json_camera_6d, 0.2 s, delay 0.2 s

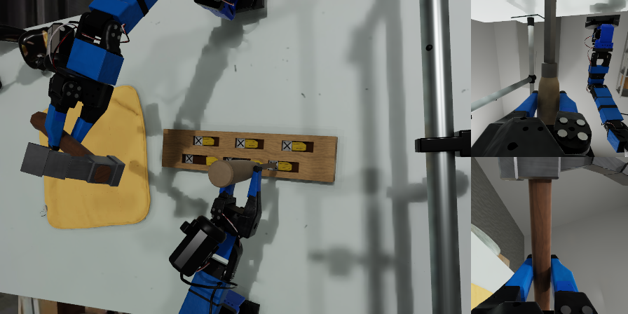R -229 -24 463, -36 92 15, -62 -12 -78, 16. L 14 22 532, 31 -94 -11, -86 -33 38, 29. Camera 699, -38 1 -93
{"right": {"position": [-0.229, -0.024, 0.463], "rotation": [0.698, 0.374, -0.610, -0.618, -0.117, -0.778], "gripper": 0.016}, "left": {"position": [0.014, 0.022, 0.532], "rotation": [0.395, 0.018, 0.919, -0.865, -0.331, 0.378], "gripper": 0.029}}

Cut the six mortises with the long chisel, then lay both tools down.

{"right": {"position": [-0.229, -0.024, 0.463], "rotation": [0.699, 0.374, -0.610, -0.616, -0.118, -0.778], "gripper": 0.000}, "left": {"position": [0.017, 0.022, 0.535], "rotation": [0.388, 0.025, 0.921, -0.865, -0.335, 0.373], "gripper": 0.000}}
